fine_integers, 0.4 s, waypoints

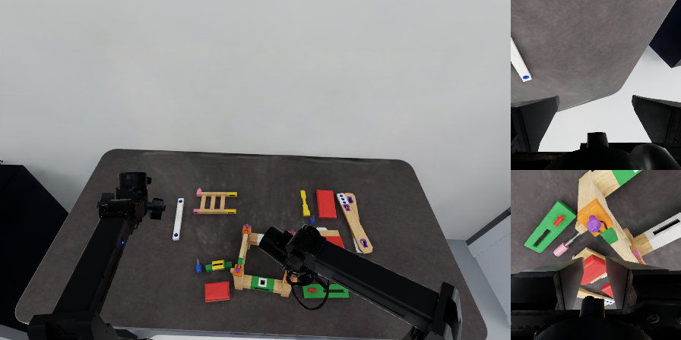R 239 -81 150, 30 -17 -94, 66 75 8, 23. L 378 418 200, 52 46 -73, -20 89 42, 86. Camera -55 41 886, 66 1 -75, 4 -100 2
23866,-8057,15041,10095,26038,-672,2348,37773,41839,20038,-917,24812,6279,8642

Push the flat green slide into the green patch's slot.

22506,-14719,9514,16739,24122,-1149,5972,37763,41830,20010,-925,24807,6279,8776
